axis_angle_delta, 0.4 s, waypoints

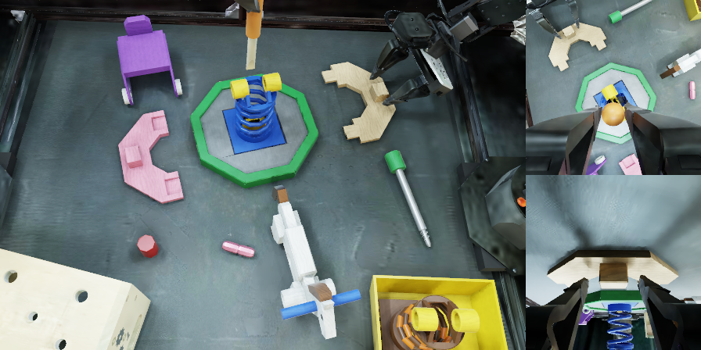R 249 -261 32, -17 62 -76, -96 -26 0, 54. L 169 -17 309, -10 -46 -88, -97 25 -2, 19. Camera -261 -11 699, 44 -4 -90, 1 -100 5

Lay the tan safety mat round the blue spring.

right position: -0.4 -0.1 -0.5; rotation: -0.33 0.92 0.20 1.1
left position: -6.7 3.5 0.9; rotation: -0.36 0.07 0.93 2.2; gripper: 0.0
